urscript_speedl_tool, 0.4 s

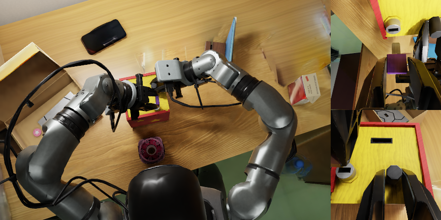R -27 801 217, -80 57 -17, -21 0 98, 15. L -23 754 168, 59 81 5, -10 1 99, 21. Camera 942, 0 98 19, 100 0 0

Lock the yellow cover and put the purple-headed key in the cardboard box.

speedl(in_tool([0.008, 0.000, 0.000, 0.02, 0.02, 0.00]), a=5) # right
rq_move(143) # right
speedl(in_tool([0.000, -0.001, 0.000, 0.00, -0.01, 0.01]), a=5) # left
rq_move(255) # left
